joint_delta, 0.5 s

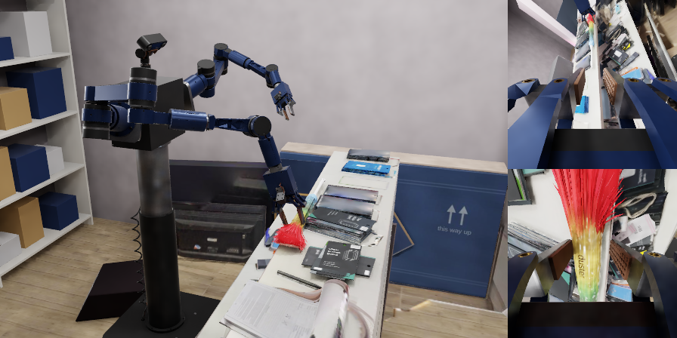R joints 2 48 -70 -90 -65 -46, 674 -339 339, 35 1 -94, -94 -2 -35, 50. L joints 11 -22 -121 10 -36 -47, 466 306 526, 49 -73 -48, -71 0 -71, 26. Camera 1024 -1677 1022, -32 88 -34, 94 34 0

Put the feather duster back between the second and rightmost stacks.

R516486483506486502501 L500500500500500500501
